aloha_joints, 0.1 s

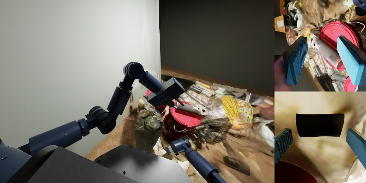R joints 129 -114 66 13 -2 -48 0, 488 -196 -353, 13 9 -99, -57 82 0, 65. L joints 19 116 92 63 -30 -100 -54, 504 -95 225, 19 -73 -65, -17 63 -76, 34. Torso joints 55. Base. Head 18 42. Camera 146 26 593, 71 23 -66, 31 -95 1
[0.329, 2.028, 1.602, 1.105, -0.532, -1.752, -0.944, 0.37, 2.256, -1.990, 1.149, 0.220, -0.039, -0.846, 0.000, 0.71, 0.055, 0.000, 0.000, 0.000, 0.313, 0.730]

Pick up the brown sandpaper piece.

[0.329, 2.028, 1.602, 1.105, -0.532, -1.752, -0.944, 0.37, 2.253, -1.989, 1.149, 0.218, -0.039, -0.841, -0.001, 0.71, 0.055, 0.000, 0.000, 0.000, 0.311, 0.730]
